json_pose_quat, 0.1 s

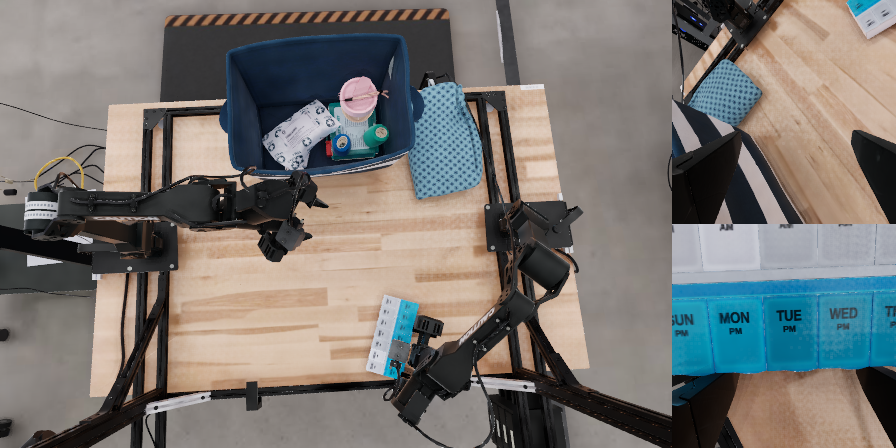R -294 -179 25, 5 11 -99, 94 -34 1, 79. L -3 32 245, 1 -72 -69, -69 50 -53, 69. Camera -167 -6 1041, 19 -1 -98, -6 -100 0
{"right": {"position": [-0.294, -0.179, 0.025], "rotation": [0.031, -0.817, -0.574, -0.054], "gripper": 0.079}, "left": {"position": [-0.003, 0.032, 0.245], "rotation": [0.140, 0.345, -0.853, 0.365], "gripper": 0.069}}

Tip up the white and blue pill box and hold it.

{"right": {"position": [-0.285, -0.150, 0.025], "rotation": [0.023, -0.837, -0.545, -0.048], "gripper": 0.080}, "left": {"position": [-0.058, 0.055, 0.204], "rotation": [0.102, 0.189, -0.907, 0.363], "gripper": 0.077}}
